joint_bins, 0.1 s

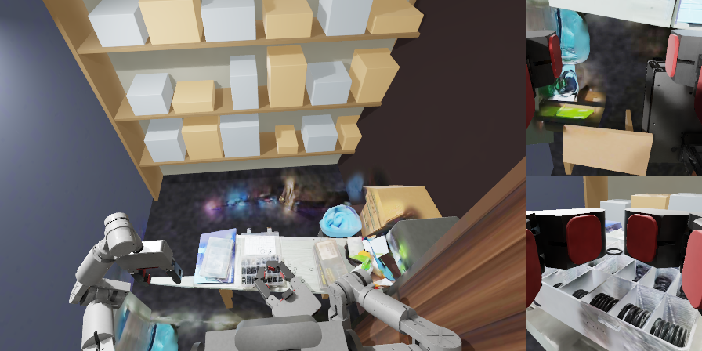R joints -46 113 79 81 -9 -119 -13, 430 8 70, 85 53 -5, 53 -85 0, 2. L joints -148 -62 126 -112 -73 133 -65, 376 428 144, -1 0 -100, -4 -100 0, 106. Camera -47 22 1266, 65 -3 -76, -7 -100 -2

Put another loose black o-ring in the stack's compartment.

127 128 128 127 128 128 128 5 128 128 128 128 128 128 128 255
